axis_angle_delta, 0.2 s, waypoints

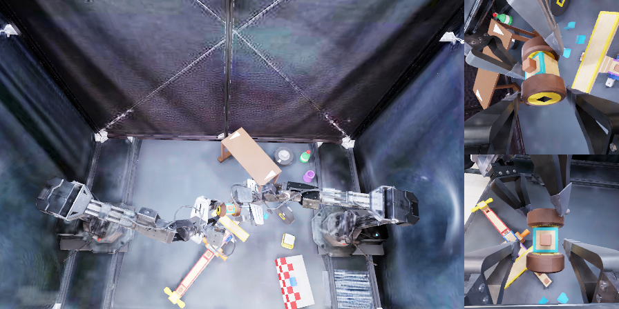R 24 -24 249, -12 76 -64, 99 16 0, 57. L 19 21 257, 46 -62 -64, -72 16 -67, 51. Camera -228 6 1245, 42 -3 -91, 1 -100 3

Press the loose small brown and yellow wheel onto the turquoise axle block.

right position: 0.1 -2.5 1.8; rotation: -0.34 -0.70 0.63 1.2; gripper: 5.8
left position: 1.0 0.0 -0.7; rotation: 0.83 -0.11 0.54 3.2; gripper: 3.8
